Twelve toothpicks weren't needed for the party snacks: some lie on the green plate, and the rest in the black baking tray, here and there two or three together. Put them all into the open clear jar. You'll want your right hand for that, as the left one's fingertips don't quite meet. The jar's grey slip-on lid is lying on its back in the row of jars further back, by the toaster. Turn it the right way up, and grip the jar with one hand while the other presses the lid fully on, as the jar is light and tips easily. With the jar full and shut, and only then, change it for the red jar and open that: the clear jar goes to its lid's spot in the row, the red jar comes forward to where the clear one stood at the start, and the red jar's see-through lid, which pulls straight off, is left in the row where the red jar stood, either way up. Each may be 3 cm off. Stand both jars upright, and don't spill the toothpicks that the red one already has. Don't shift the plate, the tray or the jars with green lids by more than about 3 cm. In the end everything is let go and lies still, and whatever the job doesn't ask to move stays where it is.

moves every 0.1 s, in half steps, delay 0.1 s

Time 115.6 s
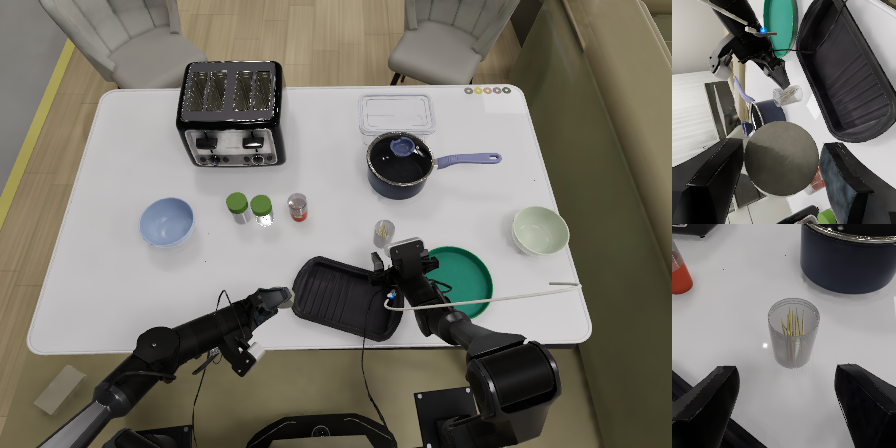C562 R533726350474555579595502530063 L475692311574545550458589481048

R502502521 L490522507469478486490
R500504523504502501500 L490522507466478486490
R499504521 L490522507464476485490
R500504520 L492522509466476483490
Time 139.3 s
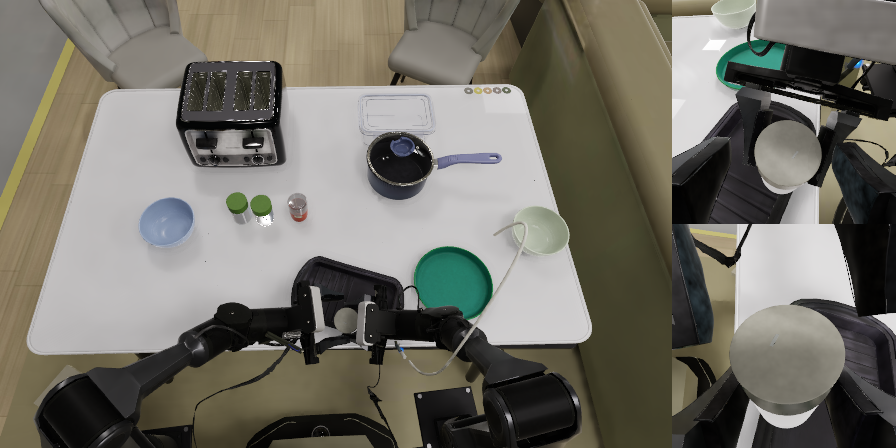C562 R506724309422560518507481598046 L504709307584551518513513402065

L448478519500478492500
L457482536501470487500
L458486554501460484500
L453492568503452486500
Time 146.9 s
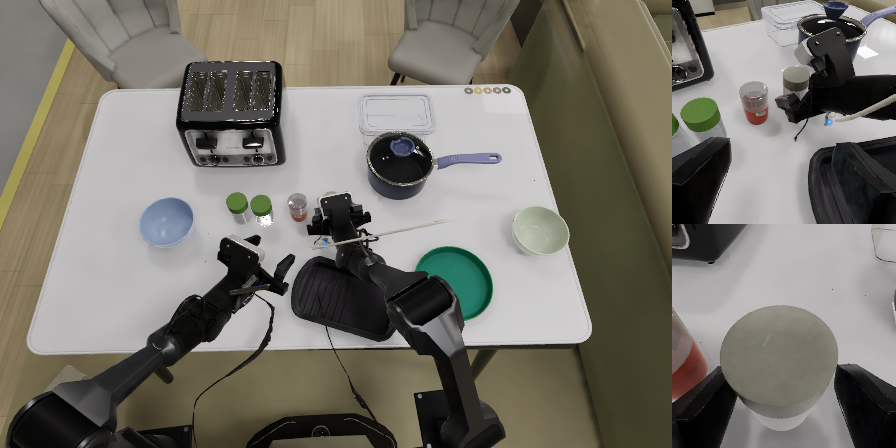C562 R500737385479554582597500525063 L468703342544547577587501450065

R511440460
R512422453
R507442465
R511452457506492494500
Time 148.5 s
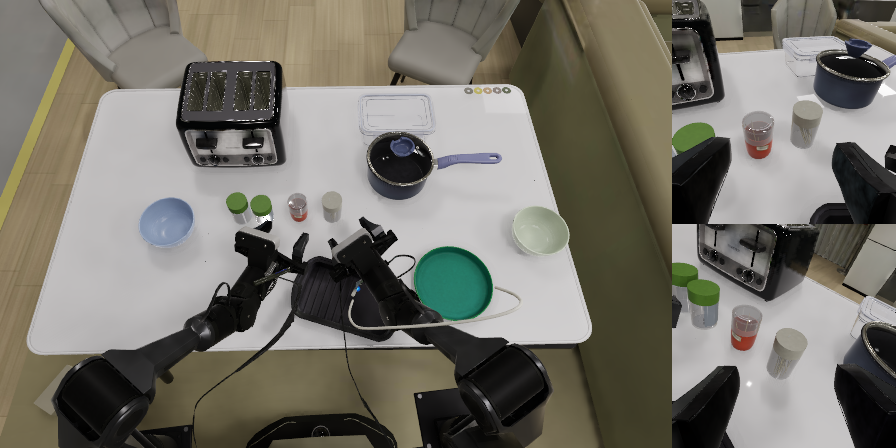C562 R507706354459535584581471551063 L474704352535534587593496464065

R495498436511460497500 L501492545506462503500
R494506435506460497500 L506496540500464506500
R492518431499460496500 L516504532493470507500
R494528427493460496500 L523512528487474507500
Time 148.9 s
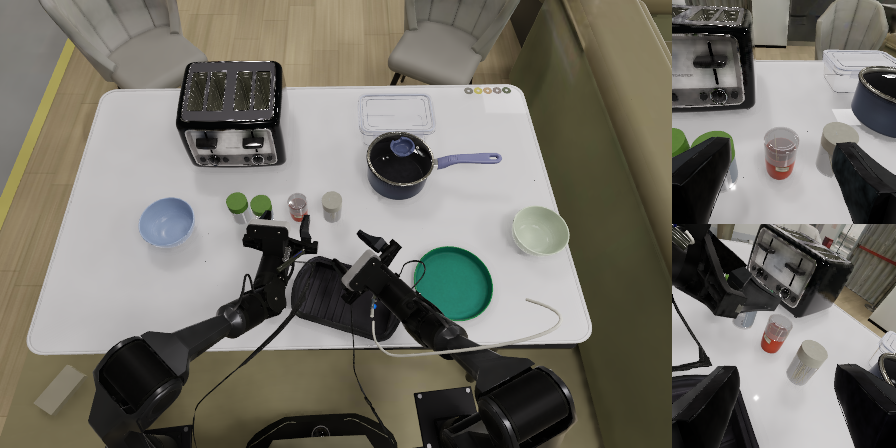C562 R507703342439530573563462568063 L474705362510532594599498490065

R498540422486462497500 L529526525483482506500
R501548422482464496500 L536536524482488504500
R502540446482478499500 L533524515487498502500
R508544449477482497500 L530518515493504501500
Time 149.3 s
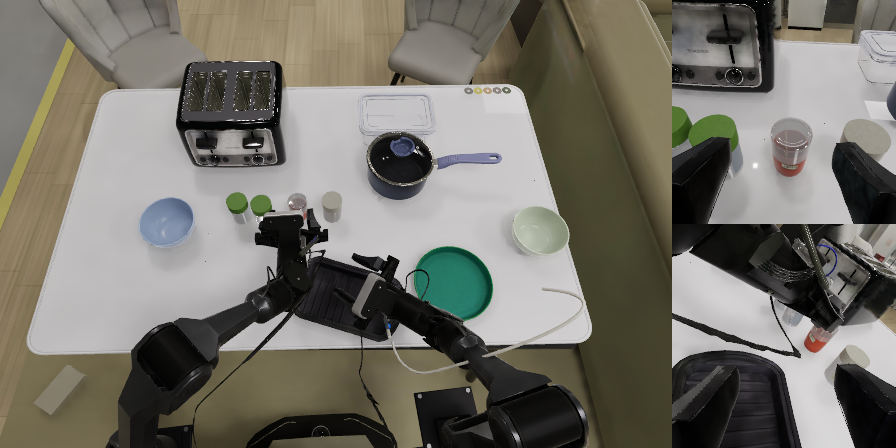C562 R505707328424535555542461582063 L476713367493541591600502507065

R513550443473482496500 L527512521499510499500
R515548447473484496500 L527504521501510499500
R515548450473486496500 L526492514503512497500
R516546457473492496500 L526480508504514499500
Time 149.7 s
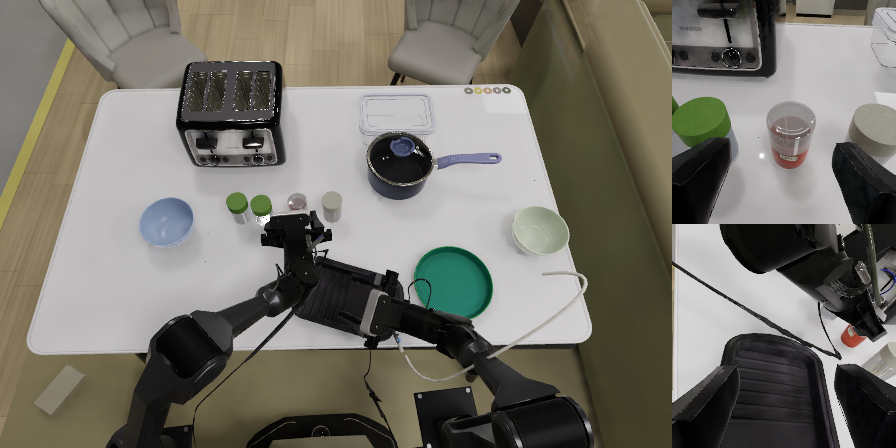C562 R506712318419543541527466590063 L477720370490545589599504509065

R517544463473496496500 L526472505504514496500
R515540470475498497500 L526468505506514497500
R513532481477502500500 L527468504506514497500
R511530486479504502500 L525470503506514497500
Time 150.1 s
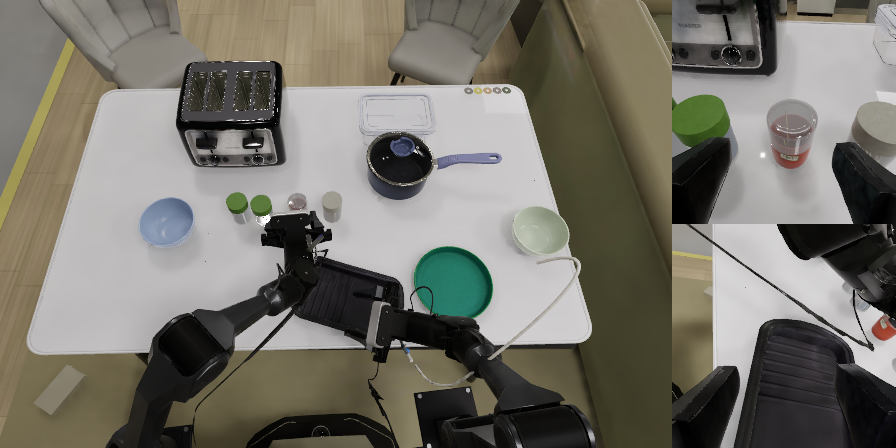C562 R508715311418549530518471594063 L477720370490545589599504509065

R510528490480506503500 L523472503504512496500
R510528490482506502500 L517476500503508497500
R510528493482508502500 L508484500
R510526493480508500500 L504492501
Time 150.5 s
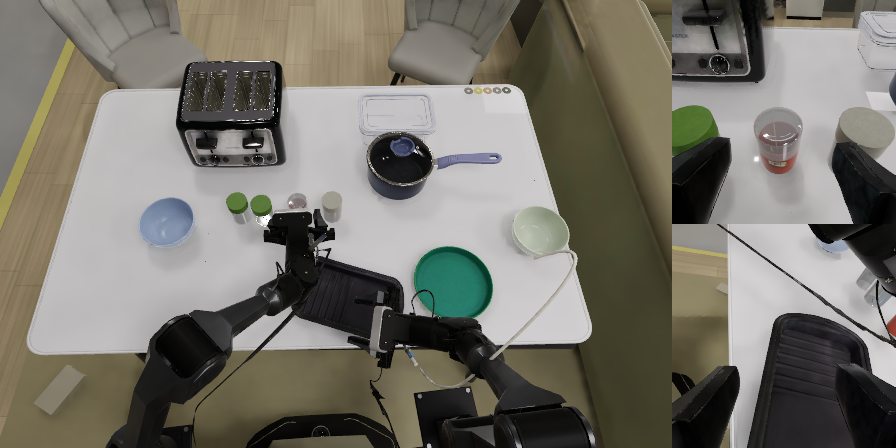C562 R509717308418552526514474596063 L479718371495544590600503504065

R508526491479508502500 L503496500
R508524494480508503500
R506522500483510503500
R504520504484512504500
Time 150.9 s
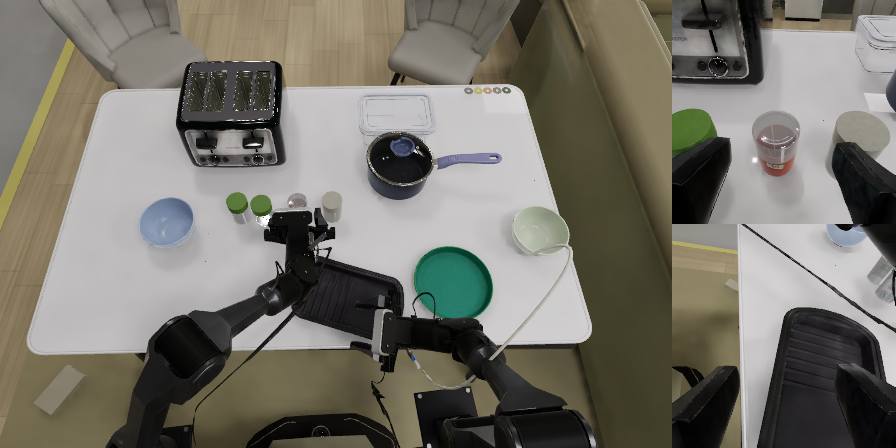C562 R510718306419554522511476597063 L480717371495543590600502504065

R503518506486512506500
R503518506486512506500
R504518507486512506500
R503516508487512504500
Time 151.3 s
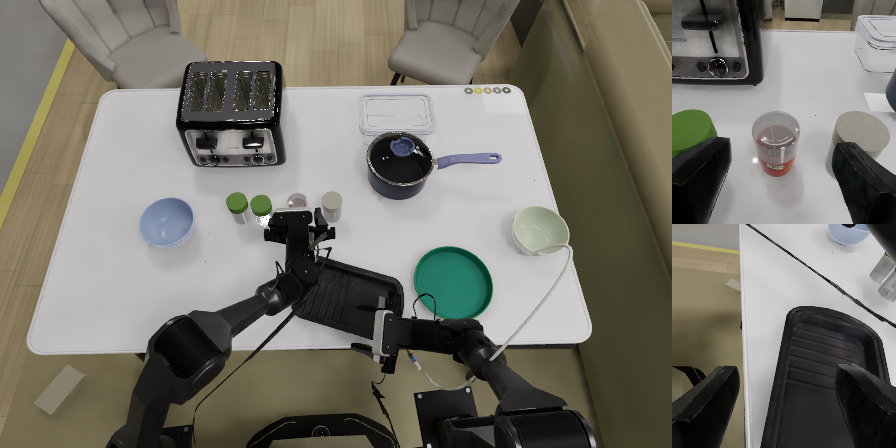C562 R511719305419554522512478597063 L480717371495543590600503504065

R501510507492510503500
R500506506496506501500
R500504503
R501504501
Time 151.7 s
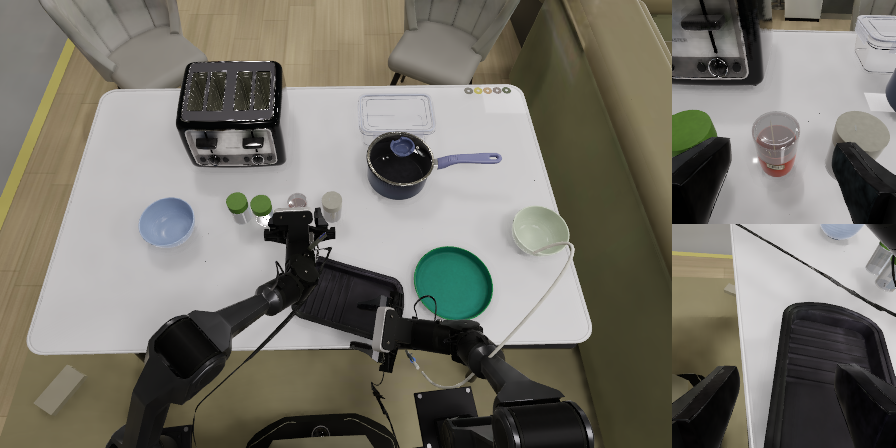C562 R511720306419553524517483597063 L480717371495543590600503504065

hold
hold
hold
hold
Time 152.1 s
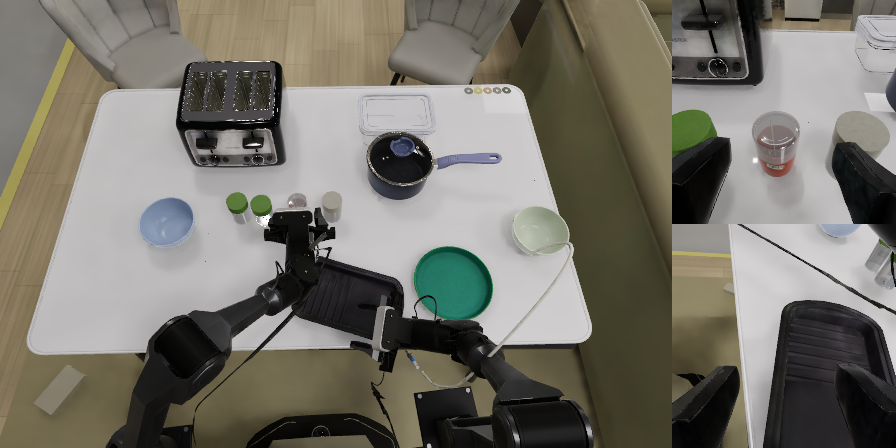C562 R511720306419553524517483597063 L480717371495543590600503504065

hold
L495514517
L491526535
L489536545
L489542545
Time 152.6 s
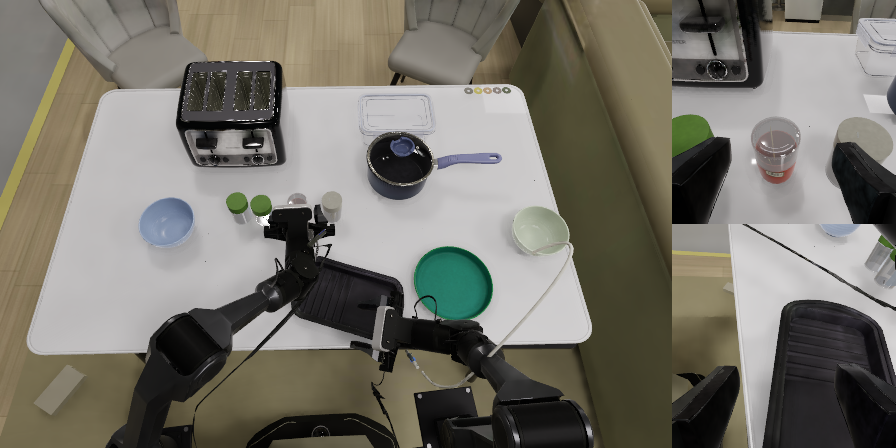C562 R511721306419554524517483597063 L479718374495543590600502504065

L492538540
L496532535
L498526534
L499524533
